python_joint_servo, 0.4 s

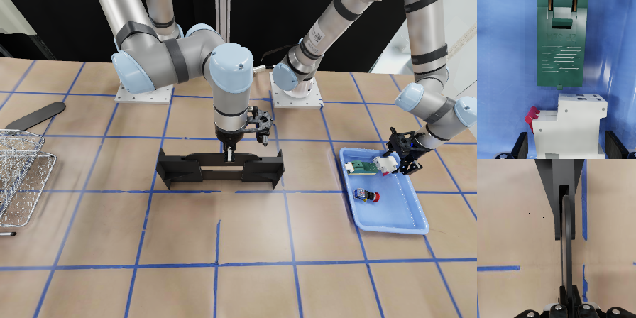R joints 117 -69 87 -110 -90 297, 505 28 184, 0 0 -100, 100 0 0, 7. L joints -42 -110 -115 -44 90 134, 445 677 36, 0 0 -100, -100 -8 0, 76. Camera 818 20 709, -50 6 -87, 2 100 6
right.servo_j([2.044, -1.200, 1.527, -1.923, -1.577, 5.183])
right.gripper.move(0.007)
left.servo_j([-0.727, -1.924, -2.010, -0.766, 1.566, 2.339])
left.gripper.move(0.076)

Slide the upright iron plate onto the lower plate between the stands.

right.servo_j([2.043, -1.168, 1.583, -2.007, -1.577, 5.182])
right.gripper.move(0.000)
left.servo_j([-0.729, -1.950, -2.022, -0.730, 1.567, 2.336])
left.gripper.move(0.075)
